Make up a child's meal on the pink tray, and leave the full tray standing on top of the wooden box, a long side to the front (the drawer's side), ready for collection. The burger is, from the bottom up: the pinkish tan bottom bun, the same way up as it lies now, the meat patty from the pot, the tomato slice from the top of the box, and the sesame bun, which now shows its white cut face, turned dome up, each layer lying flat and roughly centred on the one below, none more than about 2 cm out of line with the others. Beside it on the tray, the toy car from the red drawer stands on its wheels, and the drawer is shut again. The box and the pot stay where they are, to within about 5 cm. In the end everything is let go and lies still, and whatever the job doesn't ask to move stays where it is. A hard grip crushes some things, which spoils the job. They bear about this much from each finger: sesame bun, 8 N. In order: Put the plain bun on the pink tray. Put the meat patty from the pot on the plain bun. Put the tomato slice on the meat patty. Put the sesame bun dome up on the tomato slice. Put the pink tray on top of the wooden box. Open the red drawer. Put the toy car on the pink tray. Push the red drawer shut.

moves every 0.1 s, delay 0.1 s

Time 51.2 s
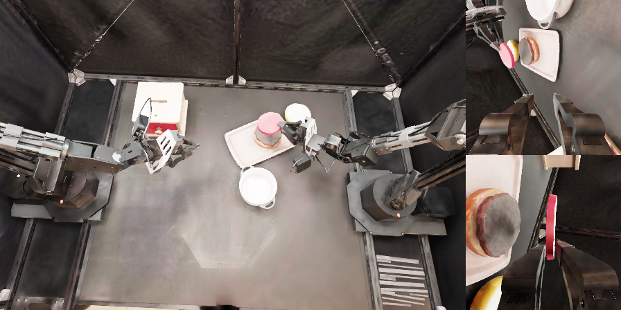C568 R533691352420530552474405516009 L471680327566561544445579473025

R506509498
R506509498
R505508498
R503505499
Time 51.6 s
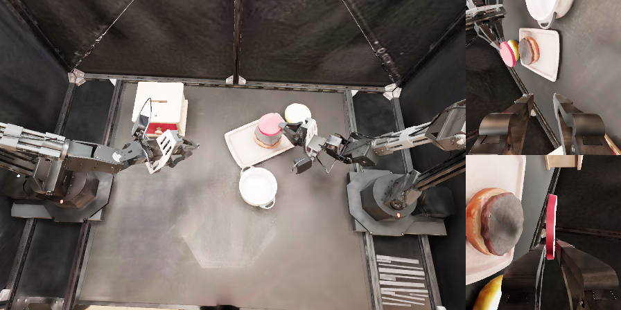C568 R534692351420532552473405517009 L471680327566561544445579473025

R502504500
R501502500
hold
hold
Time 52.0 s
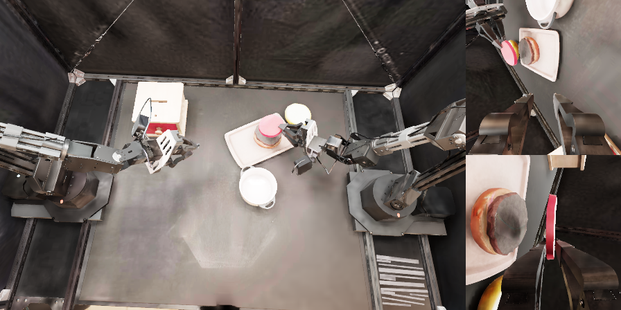C568 R534693351421533551472405517009 L471680327566561544445579473025

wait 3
R499512500
R498523501
R498523500
R499517501
R499509501
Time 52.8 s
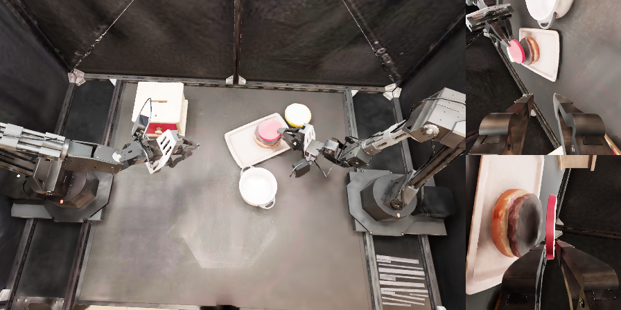C568 R535701351421534551471406518009 L471680327566561544445579473025

R498505501
R498500502501500501514
R498498502500500501507
R497495502501500501510
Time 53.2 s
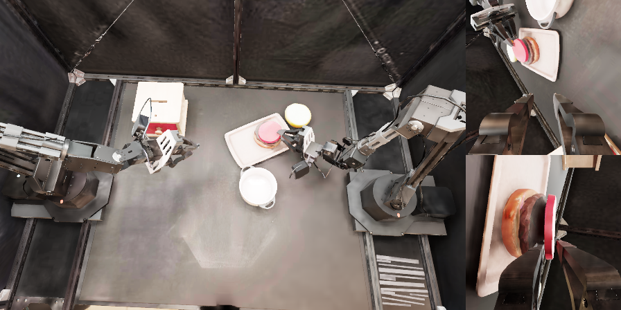C568 R535703351421534551471406518015 L471680327566561544445579473025

R496494502500500501505
R500493499
R504493497
R509495494
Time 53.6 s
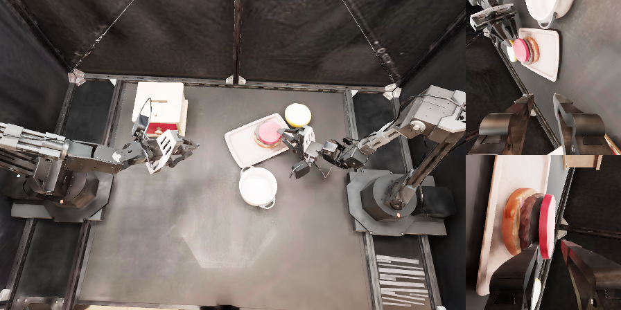C568 R535703351421534551471406518022 L471680327566561544445579473025

R512498493
R509499494
R508498495
R508499494
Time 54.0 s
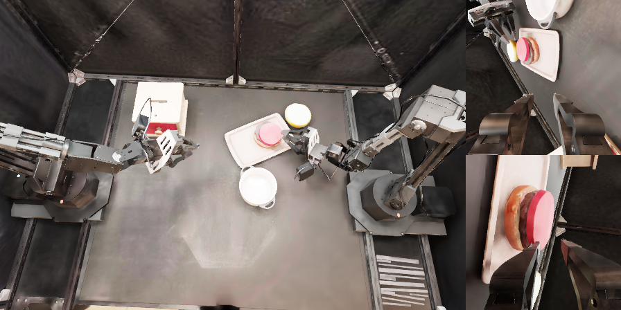C568 R538702349421533551472405517022 L471680327566561544445579473025

R509499494
R508497495
R508497494
R508496495
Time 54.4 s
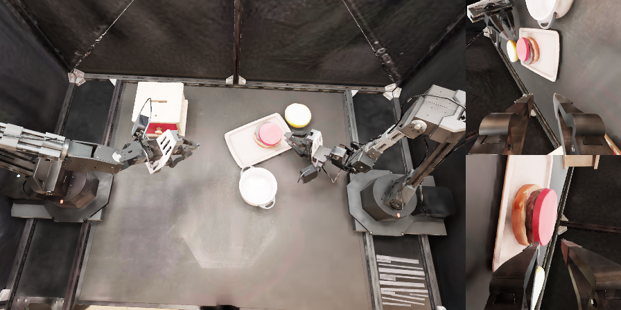C568 R541703347421533551472406518022 L471680327566561544445579473025

R506497496
R504497498
R501497499
R500497499
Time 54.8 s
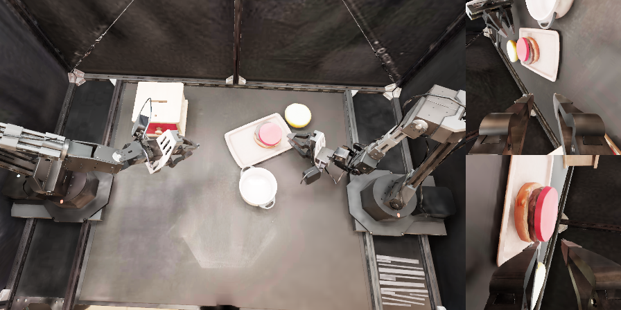C568 R543702346421533551472406518022 L471680327566561544445579473025

R501497499
R501497499
R500498498
hold
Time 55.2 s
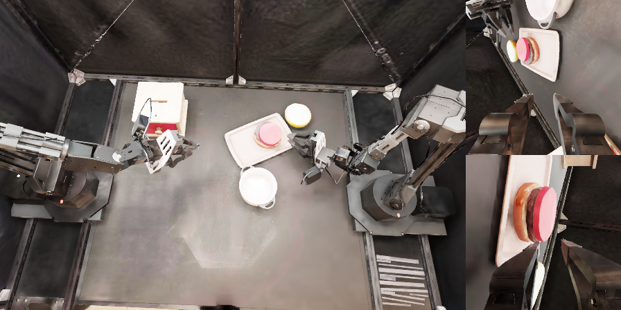C568 R543702346421533551472406517022 L471680327566561544445579473025

hold
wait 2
R502495498
R504489497
R512482500500502500512
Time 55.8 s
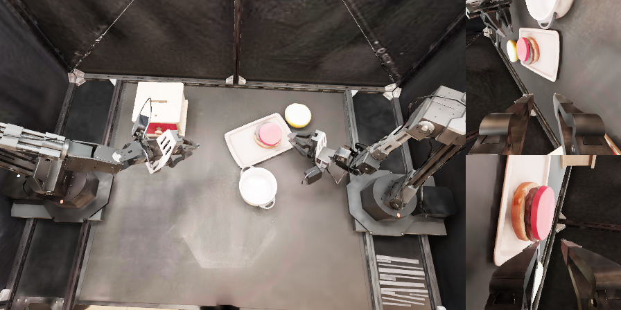C568 R543700346421533551472405517022 L471680327566561544445579473025

R520478504500504499512
R526491515497510496515
R529505524495514494510
R521510518495511495505
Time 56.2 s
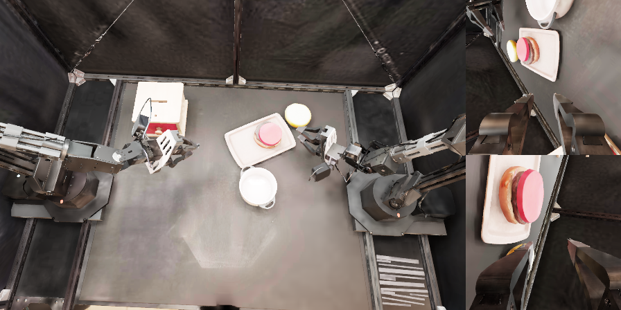C568 R549694347423534555472406518037 L471680327566561544445579473025

R520511519495511496509
R518510519495511496509
R519510521495512496505
R511507514497508497500
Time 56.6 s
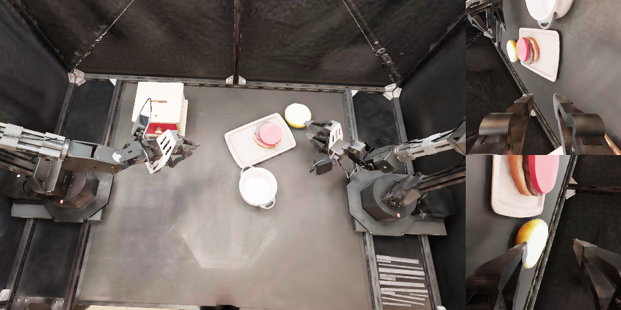C568 R558699353435543563468410529050 L471680327566561544445579473025

R508504513498506499508
R507503514498506499508
R507503514498506499505
R504503513498505499500
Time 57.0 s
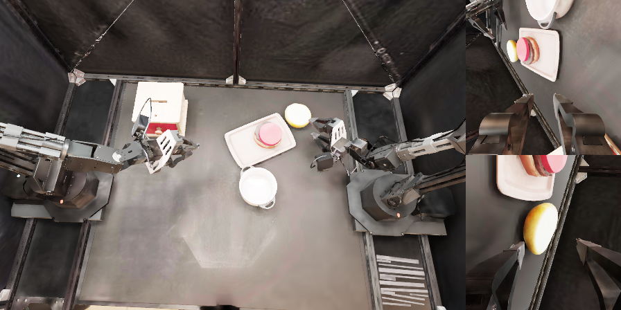C568 R562701356441547566468412534058 L471680327566561544445579473025

R503502513499505499500
R503501512499504499500
R504502511499504499500
R504502512499504499500
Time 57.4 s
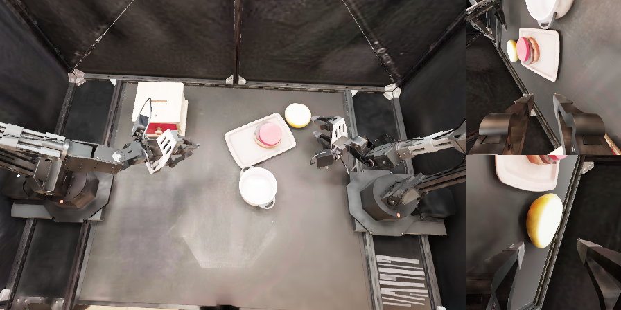C568 R564702358445549568468413538058 L471680327566561544445579473025

R501500510499503500500
R499500508
R498499507
R498499506
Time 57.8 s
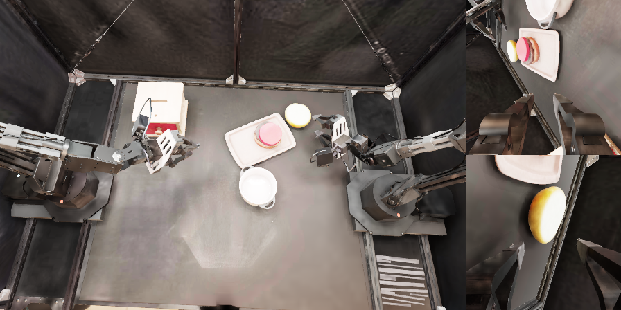C568 R566703360447551568468414540058 L471680327566561544445579473025

R498498506
R497498506
R498500504
R499500503
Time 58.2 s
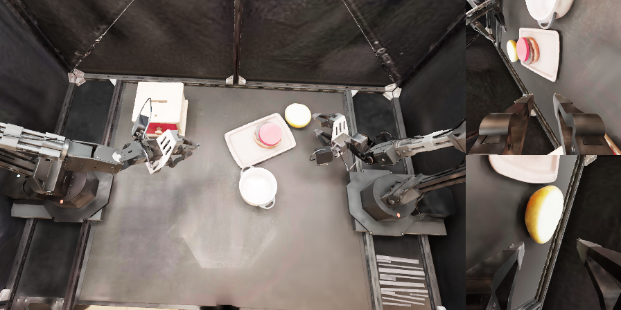C568 R565702361448550569469414539058 L471680327566561544445579473025

R499500501
hold
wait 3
R497500503
R494500507
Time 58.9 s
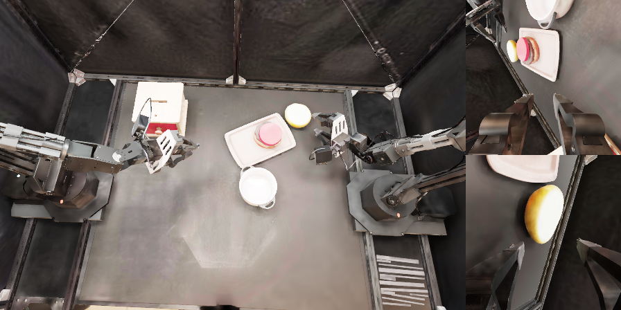C568 R565703361448550569469414540058 L471680327566561544445579473025

R494506507
R495511506
R496512505
R497508503
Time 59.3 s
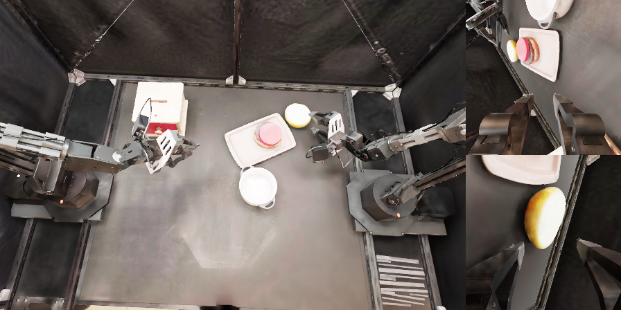C568 R563705364448551569469414540058 L471680327566561544445579473025

R498507502
R499507501
R500507500
R500507500
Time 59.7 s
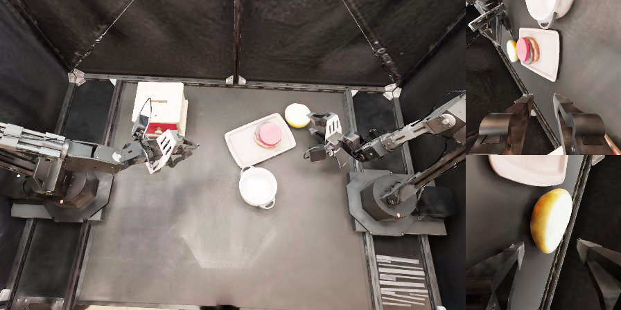C568 R563708364448550569469414540058 L471680327566561544445579473025

R500507500
R500507500
R501504500
R501503499
